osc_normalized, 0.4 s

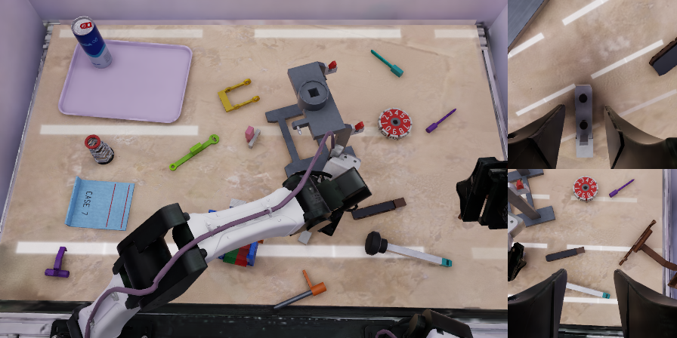R 228 -337 286, 82 5 -57, 6 -100 0, 50. L 254 -119 19, 40 -20 -90, -45 -89 0, 41. Camera 1 -10 907, 37 3 -93, 2 -100 -2

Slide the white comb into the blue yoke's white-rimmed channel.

[0.000, 0.000, 0.000, 0.000, 0.000, 0.000, -0.17, 0.008, -0.003, 0.005, -0.006, -0.003, 0.002, 1.00]
